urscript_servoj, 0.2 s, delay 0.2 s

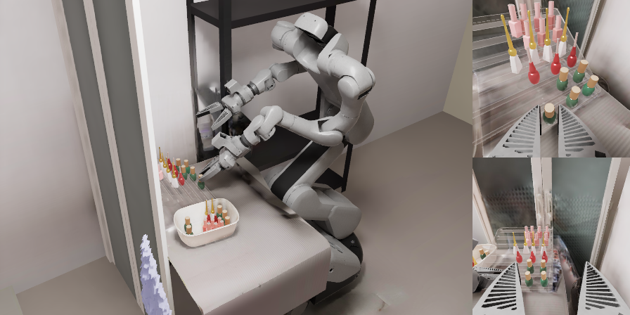R joints -127 4 7 -164 6 -17 5, 344 -264 223, 94 -2 -35, -3 -100 -2, 119. L joints 64 -15 36 -125 54 71 -38, 460 -103 78, 59 -40 -70, -56 -83 0, 32. Camera 1243 1311 1272, -46 -69 -56, -83 56 0
servoj([-2.2224, 0.0734, 0.1276, -2.8577, 0.1008, -0.2944, 0.0837]) # right
rq_move(2) # right
servoj([1.1102, -0.2674, 0.6208, -2.1731, 0.9386, 1.2450, -0.6643]) # left
rq_move(187) # left

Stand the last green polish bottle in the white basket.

servoj([1.1099, -0.2850, 0.6074, -2.1494, 0.9452, 1.2236, -0.6691]) # left
rq_move(238) # left
